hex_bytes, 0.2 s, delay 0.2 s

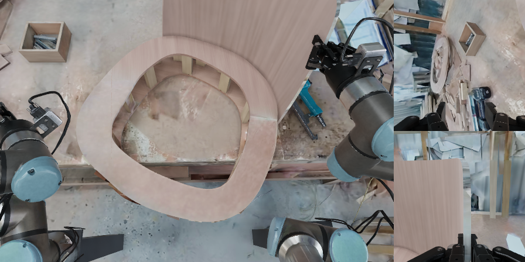R 310 506 422, -14 30 94, 99 1 15, 10. L -457 604 261, -63 49 61, 35 87 -34, 59. Camera 999, 2 94 35, 100 -2 0

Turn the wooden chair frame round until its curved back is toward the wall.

8237E87FB7F98007EDFFF800800800800800800526
